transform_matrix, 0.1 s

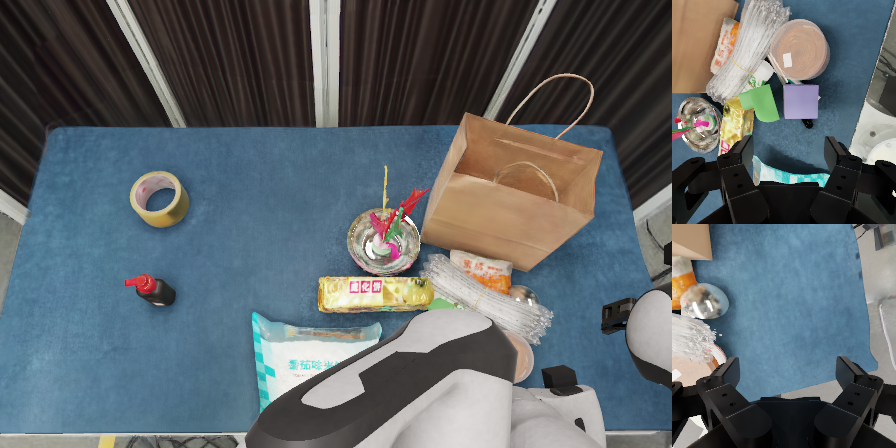R 339 -442 160, -1 1 -100, -23 -97 -1, 85. L 262 -191 178, 35 3 -93, -91 -22 -35, 64. Camera 199 -23 872, 38 3 -92, 4 -100 -1
right matrix: 0.973 -0.229 -0.012 0.339 -0.229 -0.973 0.011 -0.442 -0.014 -0.008 -1.000 0.160; gripper: 0.085
left matrix: 0.215 -0.910 0.355 0.262 -0.975 -0.218 0.029 -0.191 0.051 -0.352 -0.934 0.178; gripper: 0.064

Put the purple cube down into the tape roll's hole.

right matrix: 0.974 -0.227 0.001 0.347 -0.227 -0.974 0.000 -0.449 0.000 -0.001 -1.000 0.160
left matrix: 0.234 -0.923 0.307 0.266 -0.972 -0.230 0.049 -0.217 0.025 -0.310 -0.950 0.138
